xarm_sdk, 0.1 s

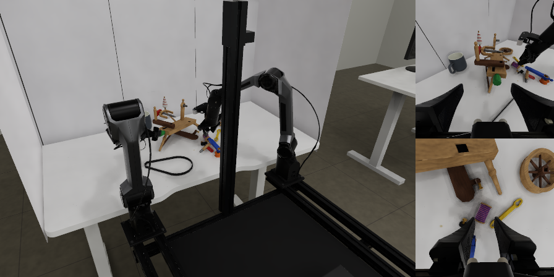R 344 -129 54, 36 -5 -93, 23 -96 14, 37. L 331 166 139, 65 -64 -41, -71 -71 -1, 100. Camera -711 420 705, 77 -40 -50, -46 -89 0
right.set_servo_cartesian([343.8, -128.9, 54.1, 171.5, -19.9, 16.1])
right.set_gripper_position(315)
left.set_servo_cartesian([330.9, 165.5, 139.0, -178.5, -65.7, -46.5])
left.set_gripper_position(850)

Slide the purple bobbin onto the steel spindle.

right.set_servo_cartesian([340.6, -124.1, 56.7, 174.9, -27.3, 2.1])
right.set_gripper_position(319)
left.set_servo_cartesian([330.8, 165.5, 138.9, -178.2, -65.6, -46.8])
